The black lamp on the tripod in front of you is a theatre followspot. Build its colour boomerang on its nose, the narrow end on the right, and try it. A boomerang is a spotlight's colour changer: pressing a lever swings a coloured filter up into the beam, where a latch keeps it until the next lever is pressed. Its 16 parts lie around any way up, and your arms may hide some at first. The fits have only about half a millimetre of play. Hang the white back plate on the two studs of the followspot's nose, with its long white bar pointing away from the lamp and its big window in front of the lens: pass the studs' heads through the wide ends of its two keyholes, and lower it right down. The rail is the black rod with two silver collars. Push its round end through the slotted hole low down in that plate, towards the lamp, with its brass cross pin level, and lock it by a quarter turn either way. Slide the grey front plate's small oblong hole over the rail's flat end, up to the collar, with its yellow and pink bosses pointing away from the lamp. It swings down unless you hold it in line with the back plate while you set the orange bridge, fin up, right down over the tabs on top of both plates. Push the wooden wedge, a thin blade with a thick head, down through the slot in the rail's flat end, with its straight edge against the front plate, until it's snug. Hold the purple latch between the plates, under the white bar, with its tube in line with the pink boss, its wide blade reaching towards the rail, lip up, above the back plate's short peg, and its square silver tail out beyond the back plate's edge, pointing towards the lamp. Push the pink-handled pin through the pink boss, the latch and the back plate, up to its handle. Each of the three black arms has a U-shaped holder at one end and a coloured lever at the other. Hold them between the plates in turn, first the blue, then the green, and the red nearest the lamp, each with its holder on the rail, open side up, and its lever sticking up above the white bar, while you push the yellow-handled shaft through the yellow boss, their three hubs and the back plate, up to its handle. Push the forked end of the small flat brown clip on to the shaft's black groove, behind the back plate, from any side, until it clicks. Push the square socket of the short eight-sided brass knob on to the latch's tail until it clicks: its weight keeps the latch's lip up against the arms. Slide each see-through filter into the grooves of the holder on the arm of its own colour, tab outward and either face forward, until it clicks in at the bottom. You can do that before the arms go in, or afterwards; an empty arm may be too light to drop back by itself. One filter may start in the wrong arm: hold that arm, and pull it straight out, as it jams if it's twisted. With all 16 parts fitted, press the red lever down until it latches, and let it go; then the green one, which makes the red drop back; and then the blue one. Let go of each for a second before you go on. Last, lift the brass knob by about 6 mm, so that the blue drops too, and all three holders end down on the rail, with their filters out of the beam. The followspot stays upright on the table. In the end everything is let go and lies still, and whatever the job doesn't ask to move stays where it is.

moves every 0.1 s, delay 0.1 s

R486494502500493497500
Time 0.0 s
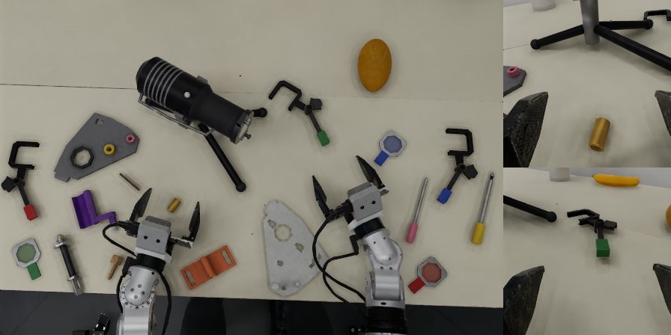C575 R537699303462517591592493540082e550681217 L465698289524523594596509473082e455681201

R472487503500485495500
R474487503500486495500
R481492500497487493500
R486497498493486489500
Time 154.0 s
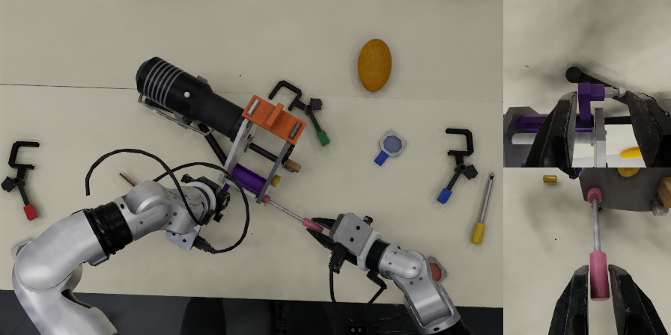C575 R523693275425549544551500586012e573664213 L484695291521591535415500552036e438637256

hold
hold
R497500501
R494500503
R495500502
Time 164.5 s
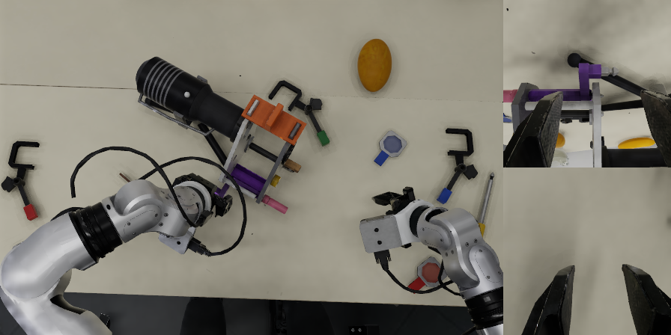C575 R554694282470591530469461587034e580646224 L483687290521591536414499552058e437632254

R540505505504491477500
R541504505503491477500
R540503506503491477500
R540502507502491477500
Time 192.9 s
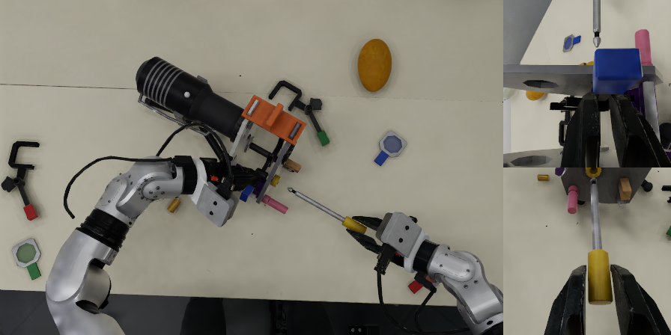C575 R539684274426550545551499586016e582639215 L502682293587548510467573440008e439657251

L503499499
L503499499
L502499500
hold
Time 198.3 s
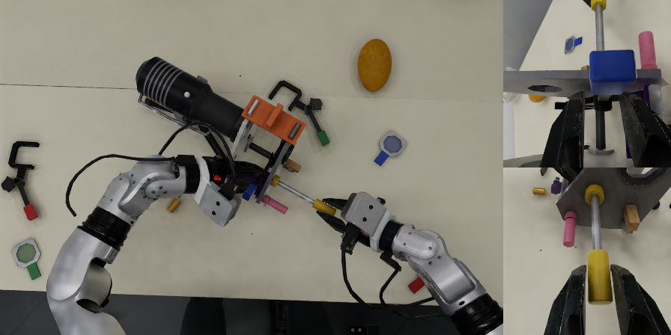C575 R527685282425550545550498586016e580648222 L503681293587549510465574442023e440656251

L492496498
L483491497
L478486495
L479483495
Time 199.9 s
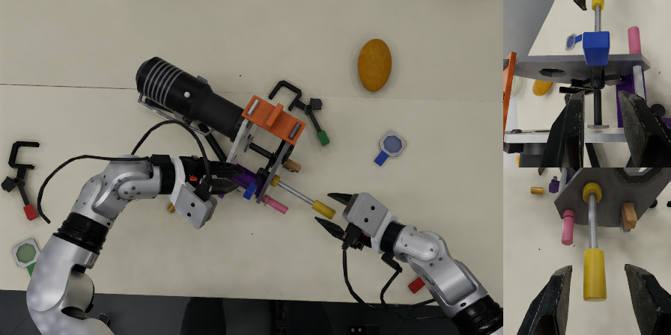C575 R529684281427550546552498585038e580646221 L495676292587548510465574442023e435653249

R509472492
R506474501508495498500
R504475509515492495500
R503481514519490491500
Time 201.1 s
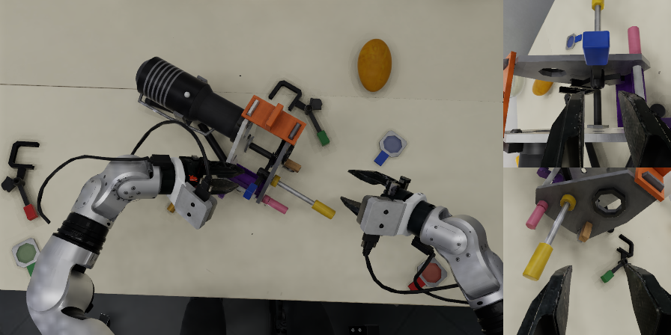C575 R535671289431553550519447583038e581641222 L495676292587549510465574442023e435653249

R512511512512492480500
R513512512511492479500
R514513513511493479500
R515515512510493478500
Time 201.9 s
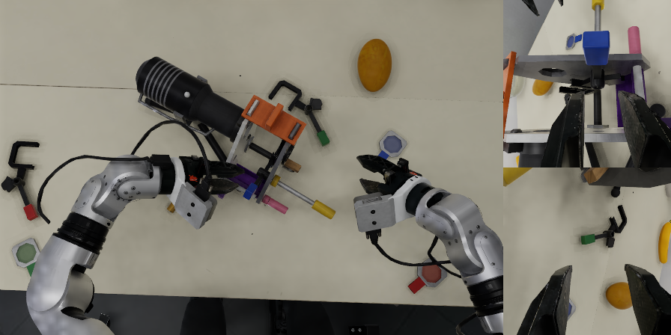C575 R543679297451569554474430566038e579644228 L495676292587549510465574442023e435653249

R516514513509493478500
R515514513509492478500
R514513513509491478500
R513512513508491478500
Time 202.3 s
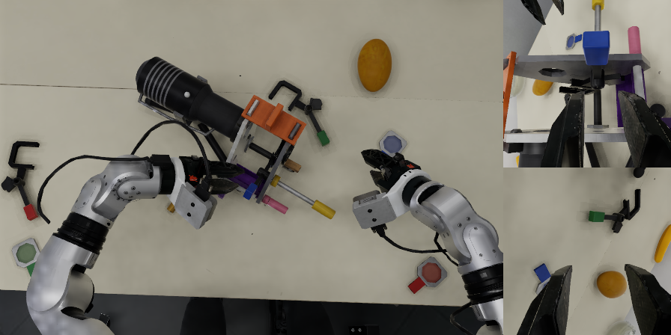C575 R548683301464574557451433556038e578645231 L495676292587549510465574442023e435653249

R512511513508490478500
R510510513508490479500
R509510513508489479500
R506509513508488479500
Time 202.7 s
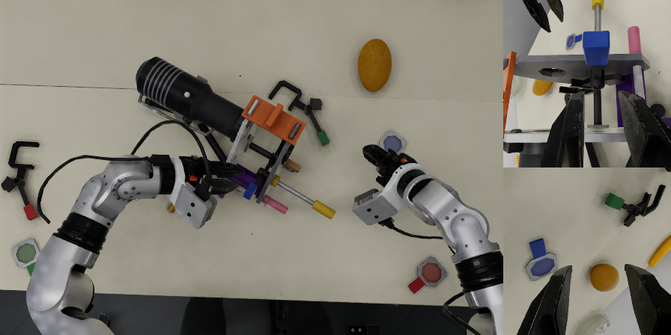C575 R551687305475577559429444543038e576646235 L495676292587549510465574442023e435653249

R505508512508487480500
R502508512507486480500
R499507512507485481500
R495507511507484482500
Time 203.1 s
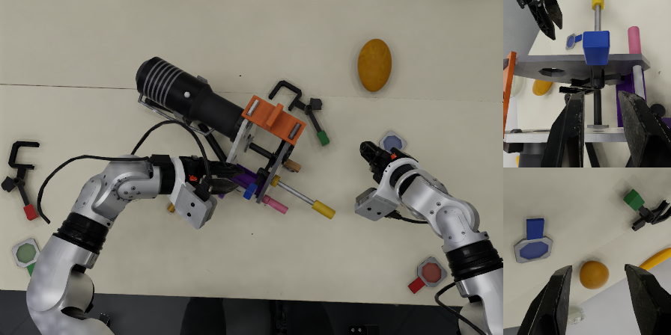C575 R551690309482577562413459526038e574647238 L495676292587548510465574442023e435653249

R495507510507484482500
R490507510507482483500
R487506510506482484500
R484506509505481485500
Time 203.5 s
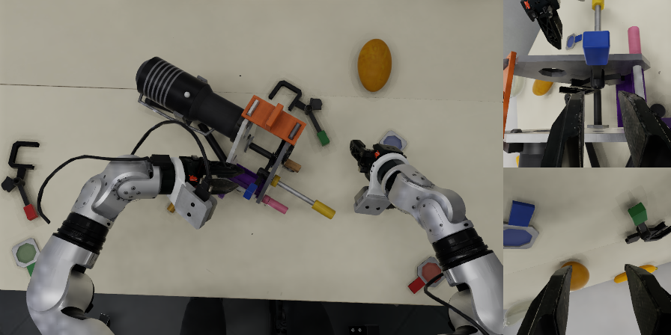C575 R548693312484575564403475505038e572647243 L495676292587548510465574442023e435653249

R483506508505481485500
R482506506505481487500
R483506505504483489500
R486504504504486491500
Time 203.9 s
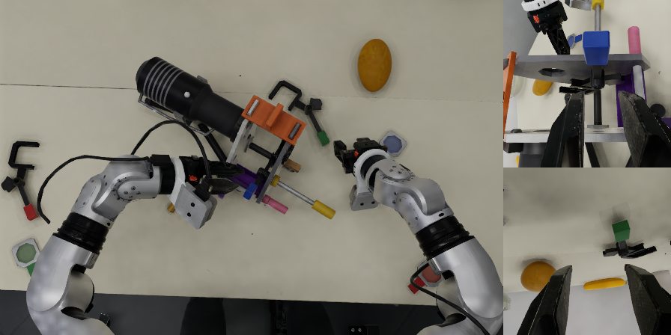C575 R542696314481575563402488484038e569648246 L495676292587548510465574442023e435653249

R492501504503492493500
R494500504503493494500
R493500505502493495500
R493501505502493495500
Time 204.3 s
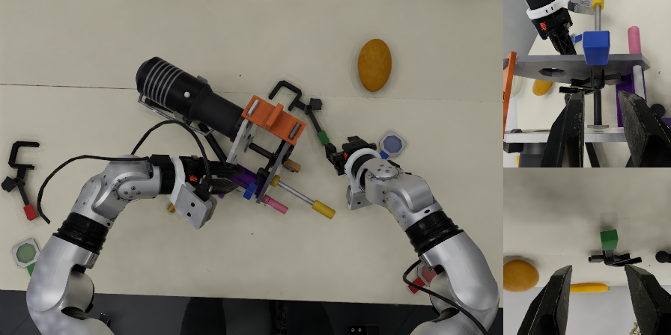C575 R538698314478576561404496471038e566648249 L495676292587548510465574442023e435653249

R493501505502494495500
R494501505503494495500
R493500505503493495500
R495499505503495496500
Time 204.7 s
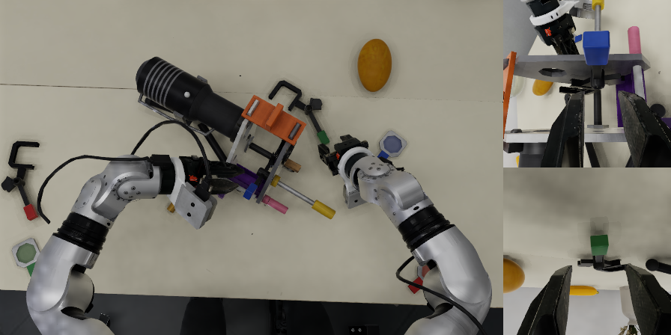C575 R535700315477577560407500464038e564648250 L495676292587548510466574442023e435653249

R497497505503497497500
R499496505502499498500
R499495505
R499495504
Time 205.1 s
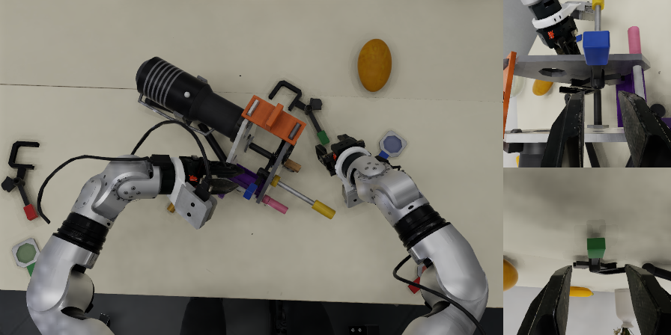C575 R534700315477577560408503461038e564648251 L495676292587548510466574442023e435653249

R500495503
R500497503
R500498502
R501499501
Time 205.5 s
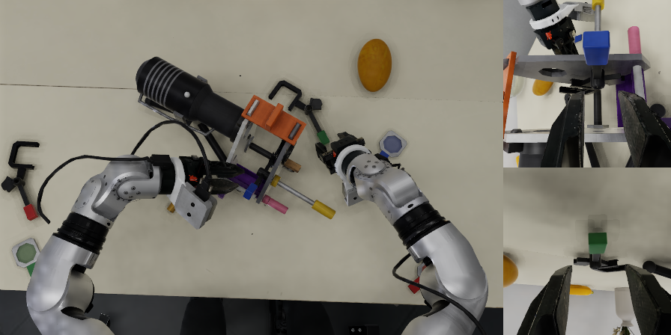C575 R534699316477576560408504461038e563648251 L495676292587548510466574442023e435653249

hold
hold
R499504503
R498509505
R498511506
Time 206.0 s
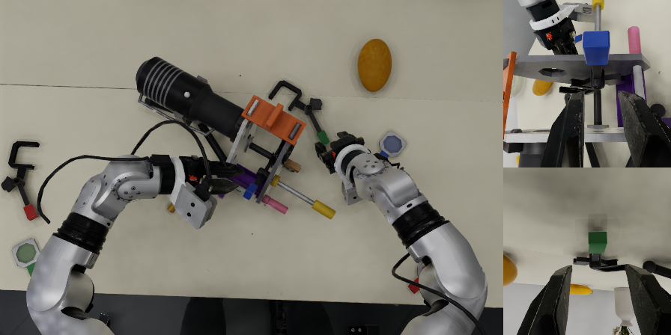C575 R534700316477576561408504460038e563648252 L495676292587548510466574442023e435653249

R500510505501500500500
R500507503
R500507502e496497503
R499510501e495497504
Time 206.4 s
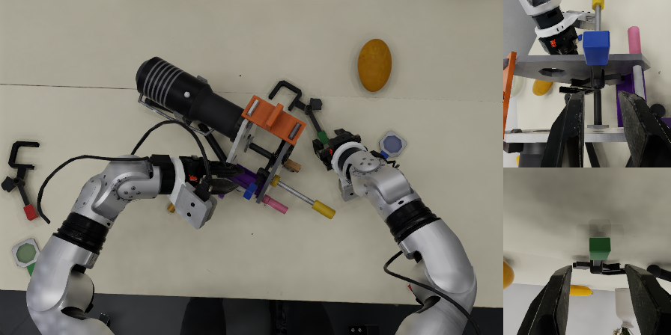C575 R533702319477575562408505460038e560650253 L495676292587548510466574442023e435653249

R499511500
R499510500
R499506500
R499504499
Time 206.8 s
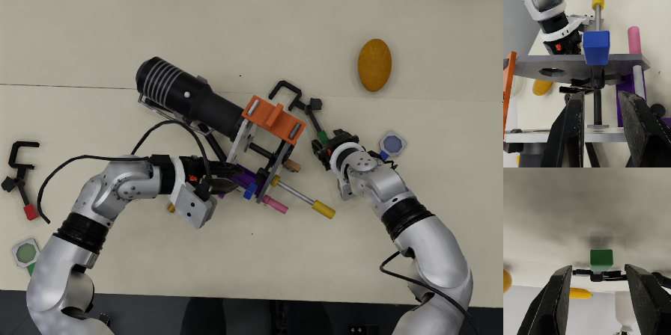C575 R533705319478575562409506460038e559649254 L495676292587548510466574442023e435653249

R500503499499500500462
R500503498499500500462
R500503499499500500476
R500502499499500501486
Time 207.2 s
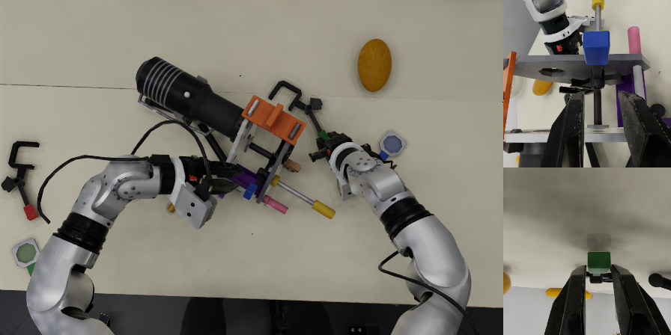C575 R533705319477575562409505460016e559649254 L495676292587548510466574442023e435653249

R500502499499500500486
R500501499499500500486
R500502499
R500501498
R500501498
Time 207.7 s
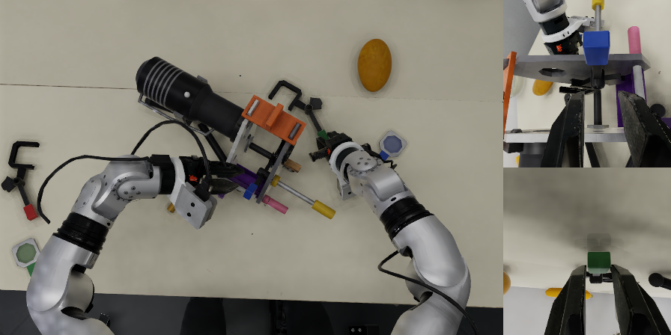C575 R533705319477575562409505460016e558649254 L495676292587548510466574442023e435653249

hold
hold
hold
hold
hold
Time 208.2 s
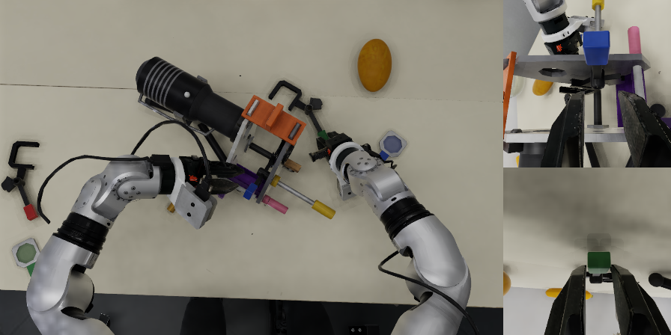C575 R533705319477575562408505460016e559649254 L495676292587548510466574442024e434653248

R500492500 L487500494498494498506
R500482500 L473500488497487495506
R500483500 L477497489498488495500
R501472508504504504490 L486497492498490496500
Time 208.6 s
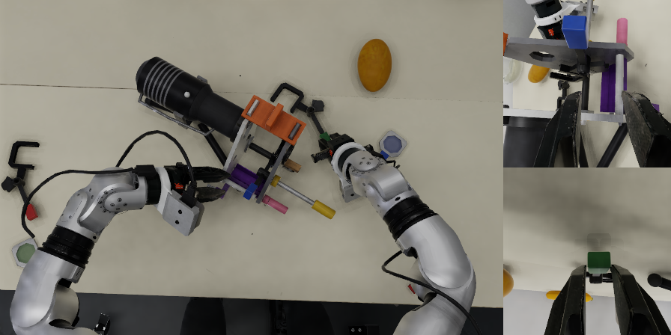C575 R534704318478577559409505460016e560648254 L488678290586548517472572437029e430652243

R503463515507509507490 L487502494497489497500
R506457519507511508490 L481508493496486499500
R503455518507511510490 L483506494497486498500
R503453517507511511490 L484506495497485498500
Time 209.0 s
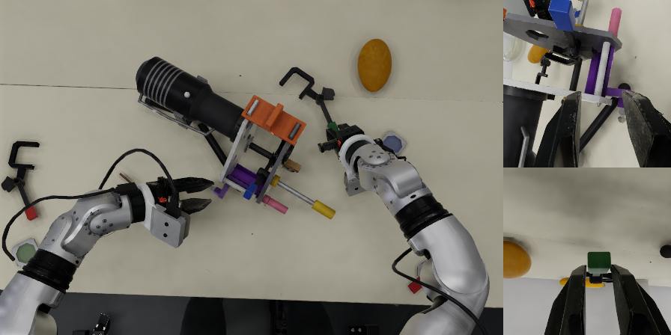C575 R536694321480574564405502469016e562644253 L482680287584547527483570430029e425650235

R505452517508512511490 L484506495497485497500
R498450514507510513490 L482505496497485498500
R492449512507509514490 L481503496498486498500
R488448510506508515490 L480503496498485498500
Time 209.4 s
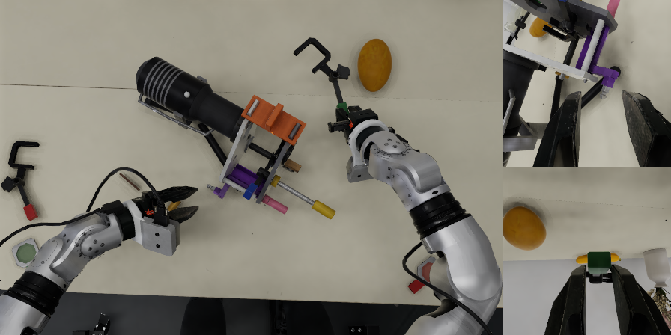C575 R538681325482568571402493481016e564640252 L476683285579547540497567426029e422646229

R491462507505505511490 L487502497499490499500
R486464504504503512490 L486500496499490499500
R480463501504502513490 L481500495499488500500
R474455500505501516490 L475501492498485501500
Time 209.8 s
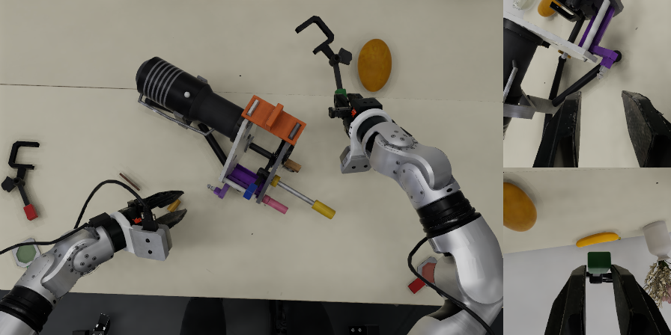C575 R536672326479564574402484486016e565638252 L471683284574547548507566425029e421642225

R481464501505501512490 L484499495499490500500
R479466499504500513490 L486498495500490501500
R473467496503498514490 L484497494500489502500
R466462493502497516490 L479498490499486504500
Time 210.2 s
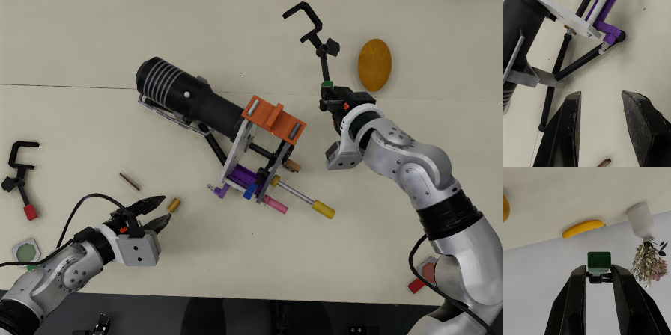C575 R529662325472560575405472487016e564636253 L464683282566548557517565426029e420634222

R474469496502498512490 L485499493499490502500
R473472493501497512490 L493501495499494500500
R470474490500496513490 L497502498
R462470486500494516490 L497504497
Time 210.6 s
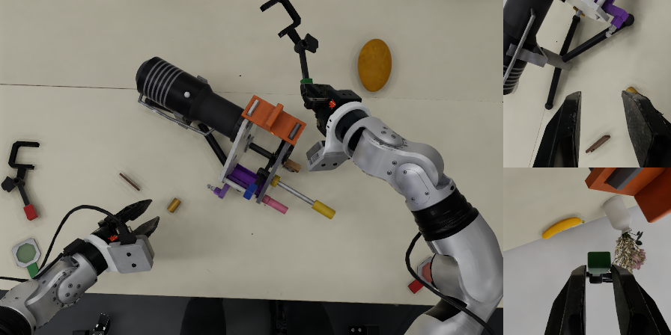C575 R518655322460555573411458483016e563636254 L460681281558549565523567429029e422625223

R473475491501496513490 L497505497
R473477489499496512490 L497505497
R470478486498495513490 L498503498
R462477481496493515490 L499502498
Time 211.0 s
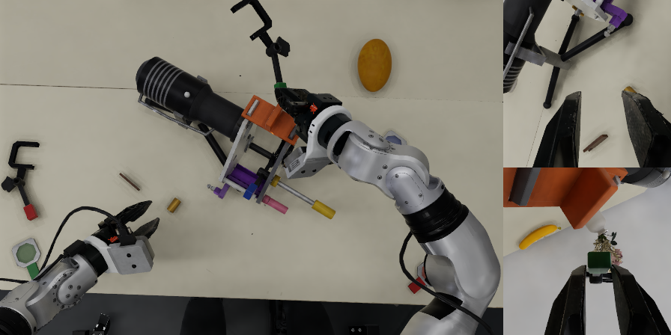C575 R510650319451552570417449479016e562636255 L459682280557550565524566429029e422625223

R474480488498496511490
R475483486497496511490
R473484483495496512490
R467484478494494514490
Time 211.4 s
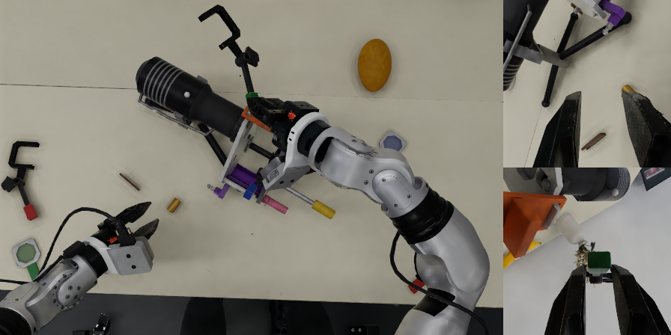C575 R498646313439549562426437476016e559637256 L459682280557550565524565428029e422625223

R468488476491495514490
R468491475490495514490
R471491478490496513490
R473494478489496513490
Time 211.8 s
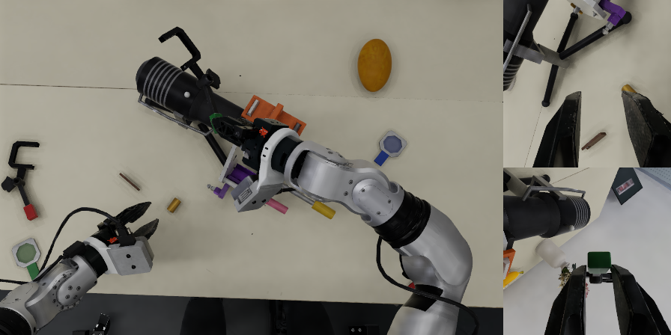C575 R486645304428546552437425478016e556640258 L459682280557550565524566428029e422625223

R472496476487497514490
R478497480489498512490
R479499481487499511490
R479502480484500511490
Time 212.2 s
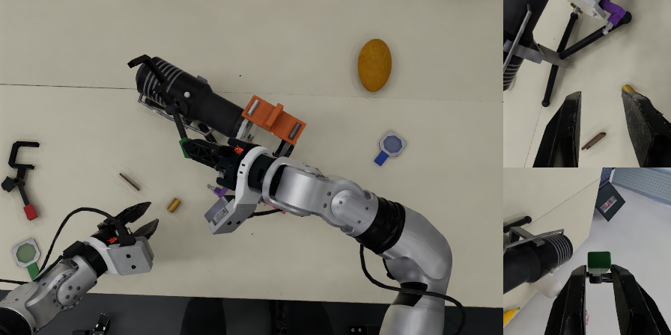C575 R476646296420543542448416487016e551645259 L459682280557550565524566428029e422625223

R477508477480501512490
R480511480479504512490
R485516484478506510490
R487518486478507508490
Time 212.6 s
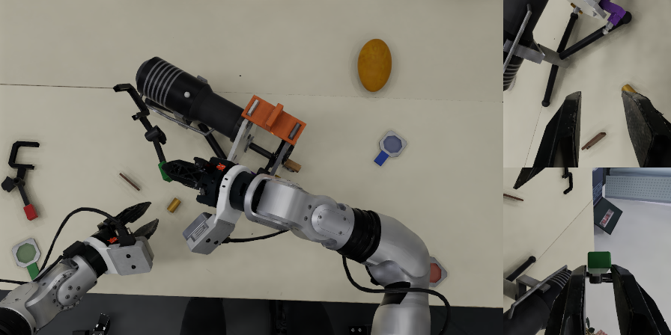C575 R469651289415540533460409507016e547652258 L459682280557550565524566428029e422625223

R492521489478509506490
R494523490479511505490
R499526492479512503490
R501527493480513501490
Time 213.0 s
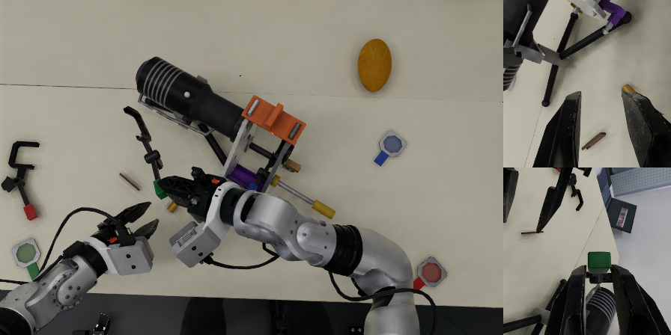C575 R466660284415543531469412535016e544659256 L459682280557550565524566428029e422625223

R503526493482512500490
R503522493484510499490
R504517493488508499490
R502512492490505499490
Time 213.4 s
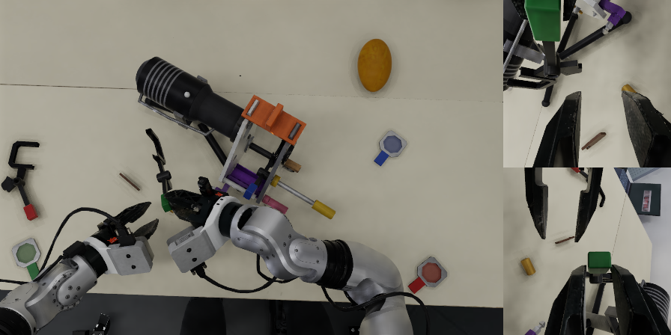C575 R467670281419550530474423558016e542665252 L459682280557550565524566428029e422625223

R501508491492503499490
R500504491493502499490
R500503491494502500490
R500503491494501500490
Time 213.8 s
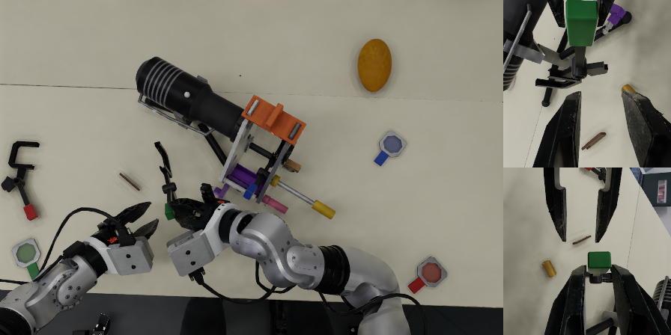C575 R467673279421555528474429566016e541666251 L459682280557550565524566428029e422625223

R500504492495501500490
R499503492495501500490
R499502493495501500490
R499500495497501501490
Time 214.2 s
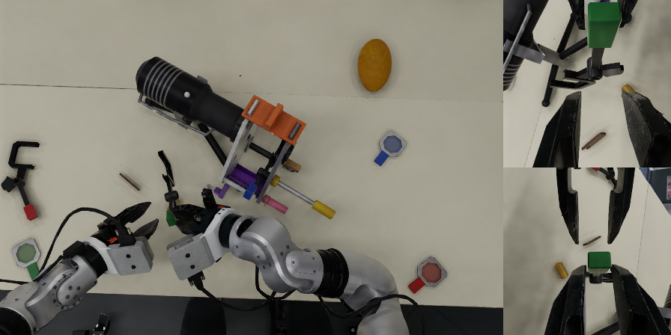C575 R467675276422557526474434570016e541667250 L459682280557550565524566428029e422625223

R499499497
R499498498
R498498499
R498498499
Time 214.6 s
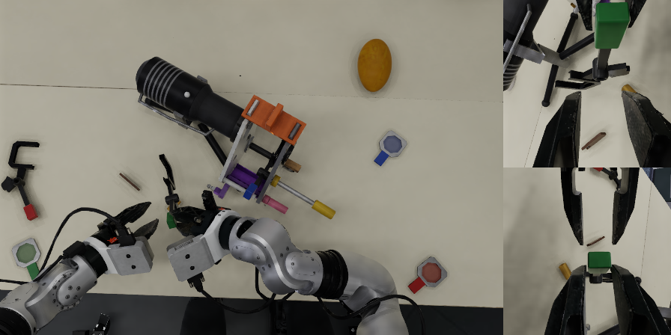C575 R467676276422558525475435572016e540668250 L459682280557550565524566428029e422625223

R499498499
hold
hold
hold
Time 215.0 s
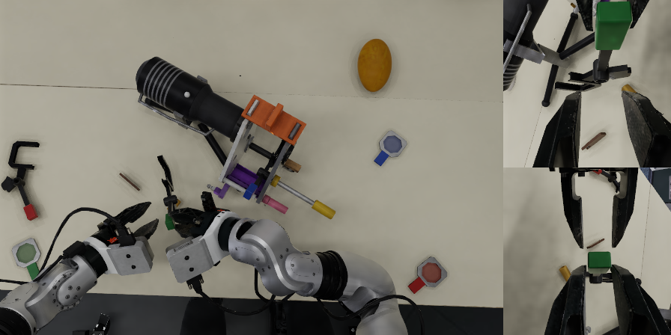C575 R467675275422557525475435572016e540668250 L459682280557550565524566428029e422625223

hold
L506501503
L511503505
L514503506
L513502506
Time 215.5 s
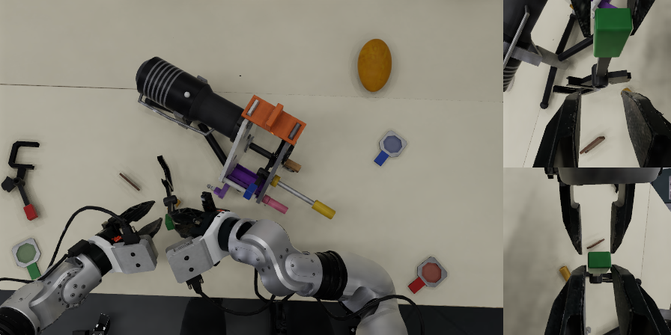C575 R467675275422557525476435572016e540668250 L461683281557550565525565428029e422627222

L509501504
L508500504
L508499504
L510499505
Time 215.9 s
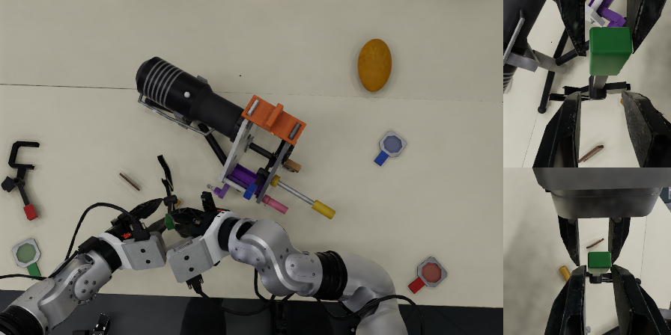C575 R467675275422557525476435572016e540668250 L463684282556551565525565428029e421630222

L509500505
L508500504
L505499503
L504498501
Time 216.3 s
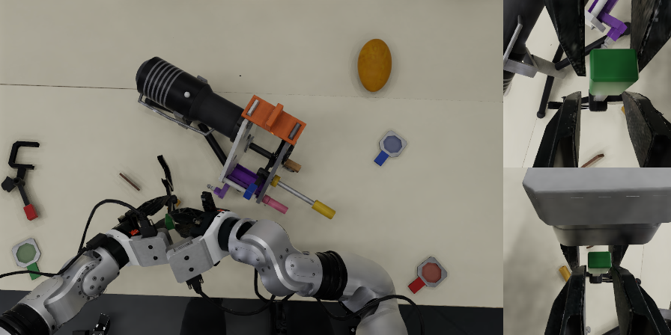C575 R467675275422557525476435572016e540668250 L466685283556551565525565428029e420633222

L503497501501501499470
L503497501501501499470
L503497502501501499483
L503498501501502499493
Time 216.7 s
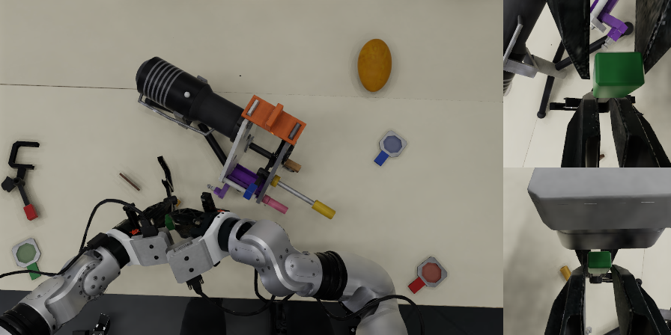C575 R467675275422557524475435572016e540668250 L466685283556551565525565428007e420633222

L503498500501501499493
L502498500501501500493
L502498500
L502498500
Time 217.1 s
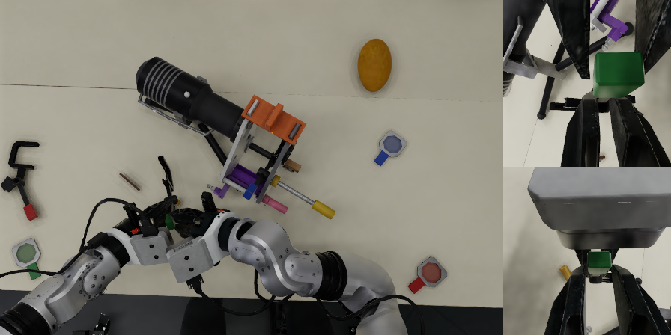C575 R467675275422557525476435572016e540668250 L466685283556551565524565428008e420634222

L502498500
L502498500
L502499500
L502499499
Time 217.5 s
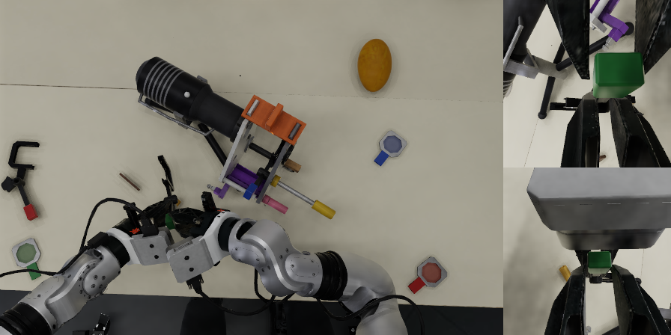C575 R467675275422557525476435572016e540668250 L466684283556551565524565428008e420634223

L502499499
L502499499
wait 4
R500500500500500500523
R500500500500500500523
R500500500500500499518
L490505504499496502493
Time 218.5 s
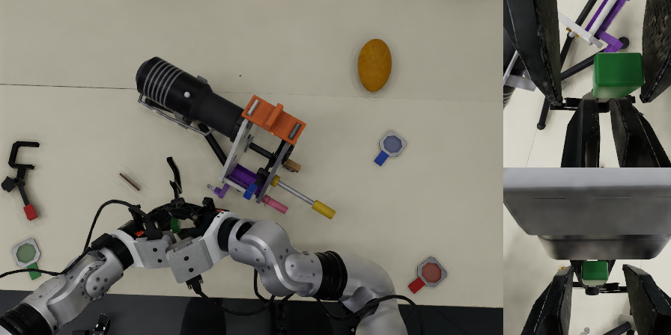C575 R467675275421556525476434571036e540668250 L469683282560549563523565428008e420633223

R501502500 L492504504499497502493
R501502500 L495503502
L497501501
hold
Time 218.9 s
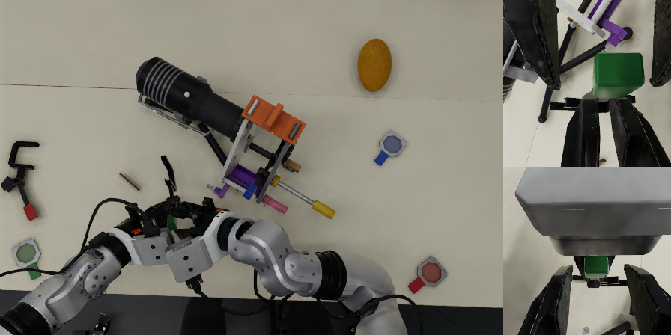C575 R467675275422557525475435572037e540668250 L467684283557550565523565428008e420634223

hold
R505493499
R510485498
R515476499499501502500
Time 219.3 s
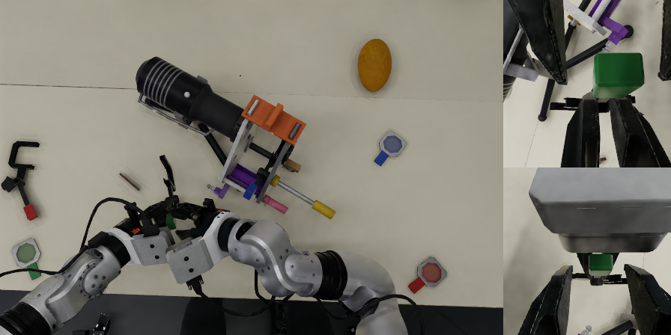C575 R467675275422558524475435572037e540667250 L467684283557551565524565428008e420633223

R519474501498502503500
R526476507494503507500 L504498500497505500493
R531477512492505511500 L508495499494510499493
R528481513492505512500 L509493500494511499493
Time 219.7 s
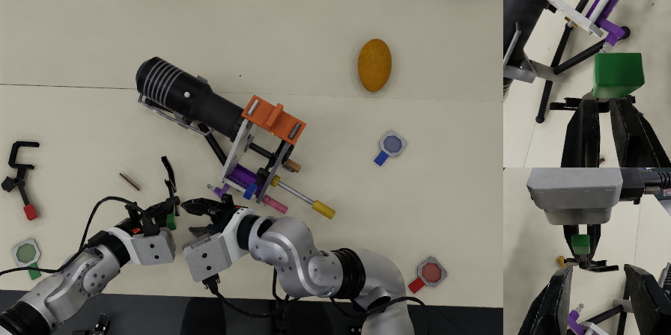C575 R475667276421555525480437575037e544666251 L467684283559552561521564426008e420633223

R529483512494505512500 L508489499494511499493
R533486512494506512500 L506485499494512500493
R534488511494506512500 L505482499495512501493
R535490507494507511500 L506478499498513501493
